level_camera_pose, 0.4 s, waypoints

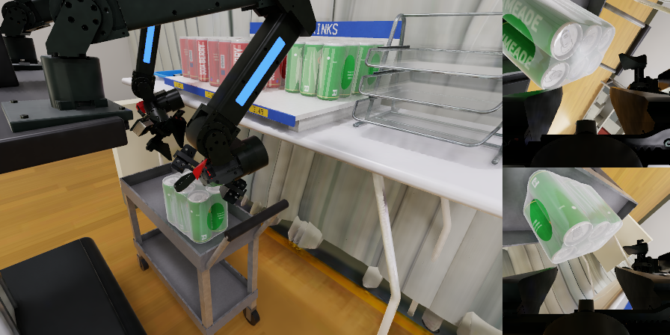R -104 319 579, -28 53 80, -83 -55 8, 86. L -211 310 714, 49 53 -70, 66 -74 -10, 55. Camera 205, 1 45 89, 100 -2 0
R474580395472553580417445508086 L447577429549553430566426490055

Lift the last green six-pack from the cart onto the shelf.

L447577429549552430566425490057
